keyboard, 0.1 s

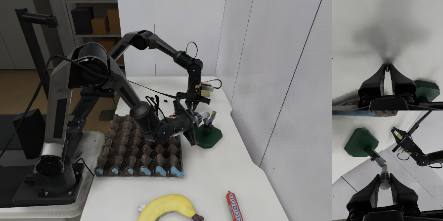R 110 451 619, 63 31 71, -37 -68 63, 24. L 128 576 858, 0 100 1, 90 0 -44, 11. Camera 598, 0 56 83, 100 0 0

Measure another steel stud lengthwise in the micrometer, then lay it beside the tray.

R> x7 L> x11
